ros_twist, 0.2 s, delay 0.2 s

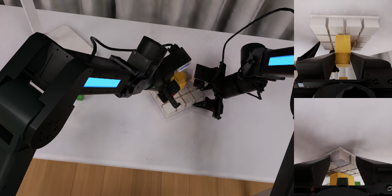R 407 -202 19, 12 56 -82, -97 23 1, 49. L 421 -118 65, 36 -60 -71, 86 52 0, 29. Camera 13 9 739, 47 -7 -88, 1 -100 9

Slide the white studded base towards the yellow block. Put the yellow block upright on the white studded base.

right_twist: {linear: {x: 0.000, y: 0.000, z: 0.000}, angular: {x: 0.00, y: 0.00, z: 0.00}}
right_gripper: {position: 0.050}
left_twist: {linear: {x: 0.000, y: 0.000, z: -0.003}, angular: {x: 0.00, y: 0.00, z: 0.00}}
left_gripper: {position: 0.000}
